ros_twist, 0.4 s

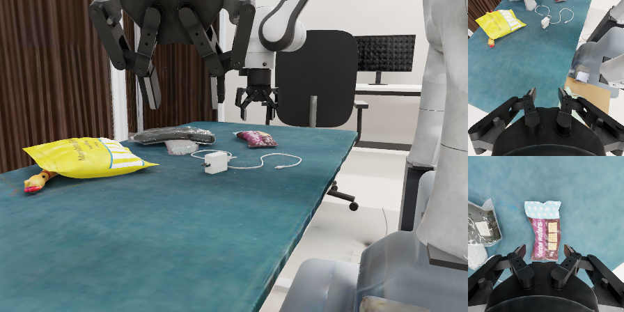R 512 -295 83, 1 1 -100, -79 -62 -1, 85. L 311 512 221, 17 -45 -88, -94 -35 0, 51. Camera 124 833 244, 37 -90 -23, -92 -39 0

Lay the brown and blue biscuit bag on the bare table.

right_twist: {linear: {x: 0.000, y: -0.001, z: 0.001}, angular: {x: 0.00, y: 0.00, z: 0.00}}
right_gripper: {position: 0.085}
left_twist: {linear: {x: 0.001, y: 0.001, z: 0.000}, angular: {x: 0.00, y: 0.00, z: 0.00}}
left_gripper: {position: 0.050}
